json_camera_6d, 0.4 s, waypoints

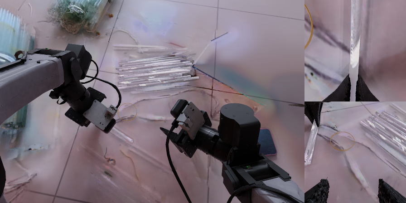R 48 54 518, -68 -28 67, 59 -76 28, 54. L -163 55 596, 19 53 82, -54 76 -36, 6. Camera 581, 2 -42 -91
{"right": {"position": [0.048, 0.054, 0.518], "rotation": [-0.433, -0.587, -0.685, 0.588, -0.759, 0.279], "gripper": 0.054}, "left": {"position": [-0.163, 0.055, 0.596], "rotation": [0.819, 0.375, -0.434, -0.540, 0.759, -0.364], "gripper": 0.006}}

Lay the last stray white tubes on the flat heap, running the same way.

{"right": {"position": [0.048, 0.054, 0.518], "rotation": [-0.433, -0.587, -0.684, 0.588, -0.759, 0.280], "gripper": 0.054}, "left": {"position": [-0.162, 0.047, 0.584], "rotation": [0.816, 0.389, -0.427, -0.541, 0.774, -0.330], "gripper": 0.000}}
